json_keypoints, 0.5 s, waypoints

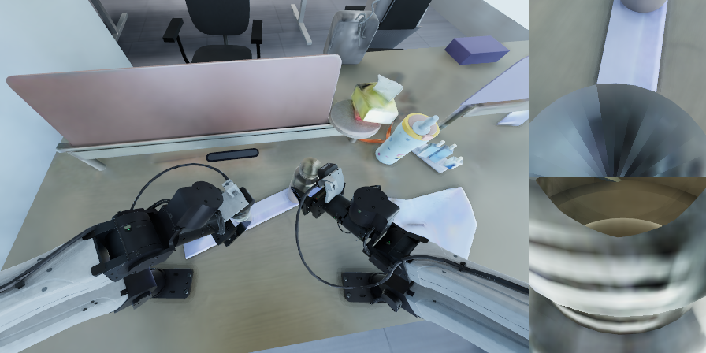R 262 -104 132, 74 57 -35, 61 -79 0, 82. L 176 81 120, 39 -50 -78, -79 -61 0, 76. Camera 62 13 578, 44 0 -90, 2 -100 1
{"right": {"points": [173.5, -173.1, 173.7, 231.1, -64.1, 131.7, 293.4, -144.5, 131.4]}, "left": {"points": [129.6, 140.8, 213.4, 137.9, 51.8, 120.1, 213.7, 110.0, 120.4]}}

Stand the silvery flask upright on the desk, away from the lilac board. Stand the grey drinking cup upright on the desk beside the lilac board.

{"right": {"points": [179.1, -169.2, 182.0, 242.5, -65.8, 142.6, 295.1, -133.9, 142.6]}, "left": {"points": [130.1, 141.6, 211.0, 144.0, 57.4, 117.5, 208.0, 106.3, 117.7]}}
